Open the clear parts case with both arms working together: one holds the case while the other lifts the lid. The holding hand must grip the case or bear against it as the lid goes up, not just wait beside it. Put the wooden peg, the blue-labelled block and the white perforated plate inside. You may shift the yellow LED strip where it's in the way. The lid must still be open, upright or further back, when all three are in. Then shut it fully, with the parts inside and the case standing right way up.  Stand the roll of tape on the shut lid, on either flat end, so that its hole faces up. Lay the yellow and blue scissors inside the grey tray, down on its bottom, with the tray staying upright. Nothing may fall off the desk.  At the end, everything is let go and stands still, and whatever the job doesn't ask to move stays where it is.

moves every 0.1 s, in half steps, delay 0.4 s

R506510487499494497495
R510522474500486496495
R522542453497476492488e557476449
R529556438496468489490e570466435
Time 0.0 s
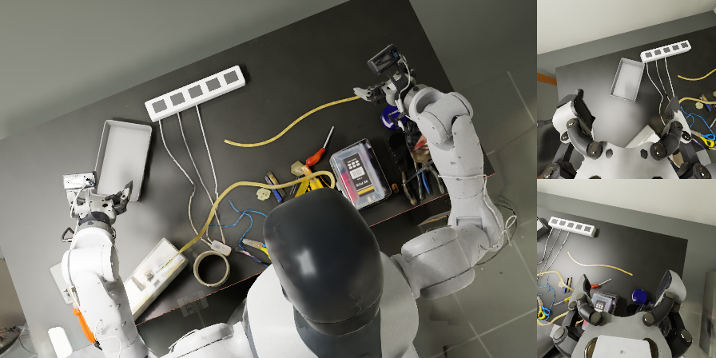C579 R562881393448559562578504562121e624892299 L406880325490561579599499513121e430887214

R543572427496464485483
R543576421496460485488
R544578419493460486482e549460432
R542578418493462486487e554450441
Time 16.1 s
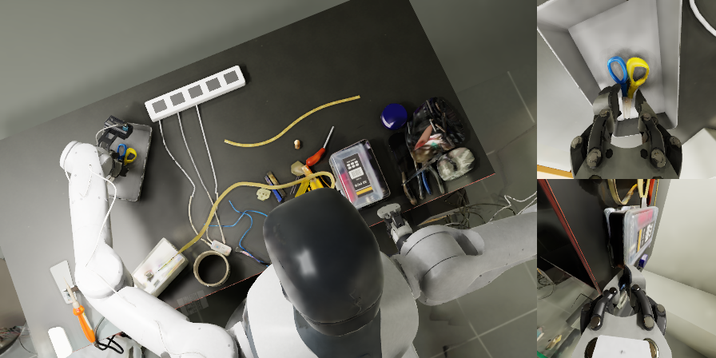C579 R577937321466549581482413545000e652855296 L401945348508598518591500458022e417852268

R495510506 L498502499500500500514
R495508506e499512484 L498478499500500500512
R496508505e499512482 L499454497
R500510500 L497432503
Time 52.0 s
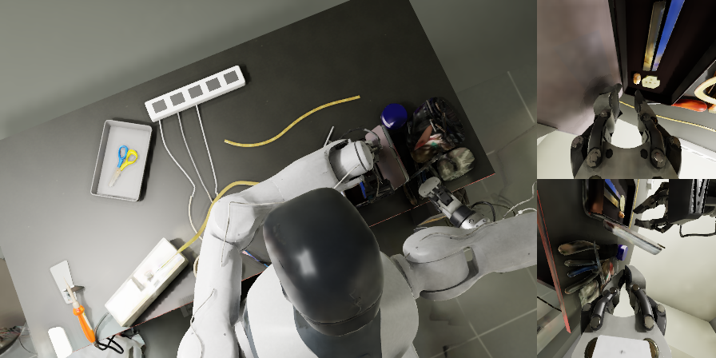C579 R599923335439535571469407519000e654823296 L564931356529591529413538467020e482852297

L497502501
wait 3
R491498520 L485498491496494498500
R480496539 L471498478495492497500
R467486547 L455496464491488496508
R464484540 L447494453487486494508e426502499
R453474516 L431492439484482492515e408494495
R444464492 L413490435485478493511
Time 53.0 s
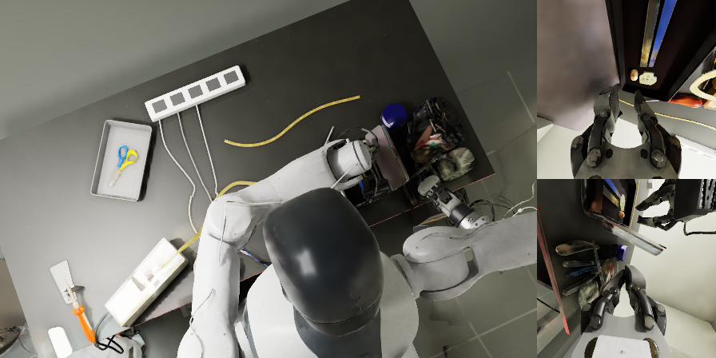C579 R598923338439536571468407519000e654823296 L561931354528592529415537464020e477852297

R438468478499500502500e504492482 L408490428484478492515
R436476477e504502486 L413490426482478492510e396494467
R431490477493502501500 L413490426482476492515e401480465
R430502476489502499500 L409490431483476494510
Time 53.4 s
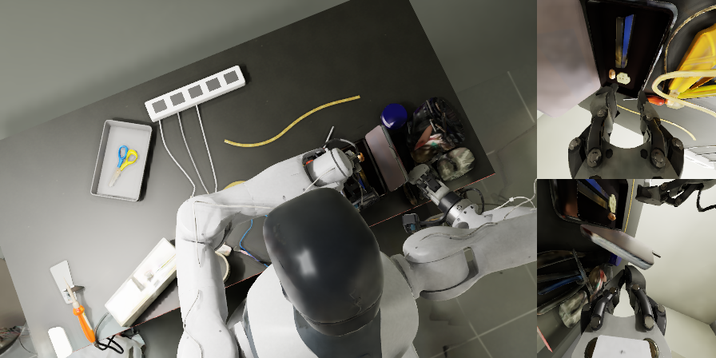C579 R589919342439536571468407519000e654822295 L546930343528593523422536449036e460853295

R430514474489502499500 L407492430483478494515
R432522475489502499500 L411490430484478492510
R435532474487500500500 L413490431484476492515e414456442
R438538476487500500500 L413490431484476492510e420448439
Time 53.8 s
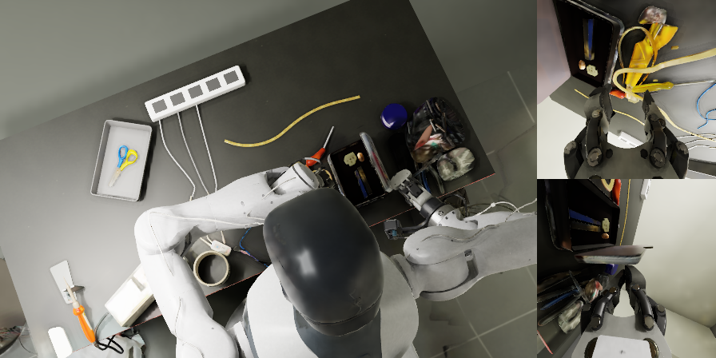C579 R576917337441540570467409524000e654825295 L528929328529594515434532432053e440852287

R449542481487502499500 L407490435484478497515
R457544484487502499500 L410490434483478494510
R472538489491502500500 L416490434484478492514
R479530493494500499500 L415492432483476494509
